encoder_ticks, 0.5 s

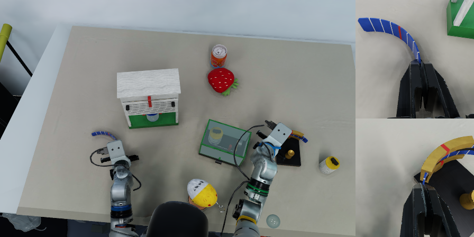R joints -48 -13 -23 11 26 60 -37, 399 -306 57, 64 -47 -61, -59 -81 0, 3. L joints -12 12 20 -20 -14 54 20, 345 245 17, 81 30 -50, 35 -94 0, 2. Camera -34 12 1058, 44 3 -90, 7 -100 1
1500,1898,1788,2178,2344,2726,1629,3,1910,2187,2273,1818,1886,2665,2270,2

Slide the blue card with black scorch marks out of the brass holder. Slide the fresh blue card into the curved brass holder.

1611,1820,1827,2021,2416,2842,1769,0,1848,2198,2313,1703,1854,2843,2300,0
